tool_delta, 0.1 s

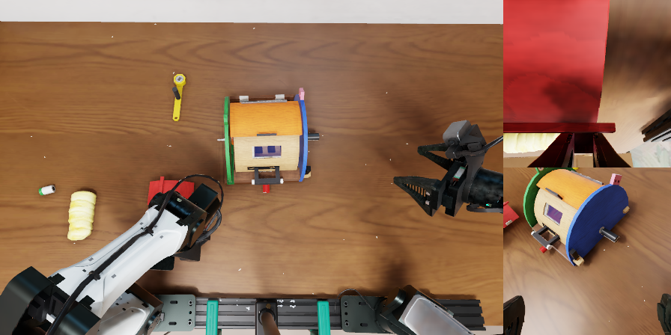R 280 554 189, -69 53 50, 67 21 71, 83. L -227 735 70, -57 82 -3, -1 -4 -100, 12. Camera 786, 0 95 32, 100 0 0

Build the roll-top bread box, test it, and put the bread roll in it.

R500500500500500500499 L496492484504503497488
